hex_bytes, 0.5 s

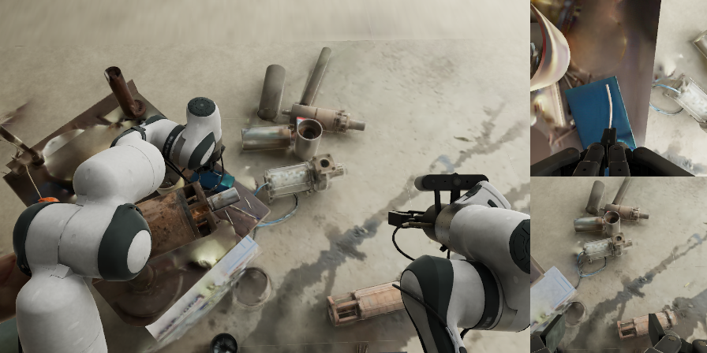R 341 767 288, -3 88 47, 100 2 2, 89. L -167 1085 569, -6 100 3, 62 1 78, 4. Camera 1158, 1 90 45, 100 -1 0

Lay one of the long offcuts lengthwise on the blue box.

8008008008008008000187C281690E8187FC7D2FFF
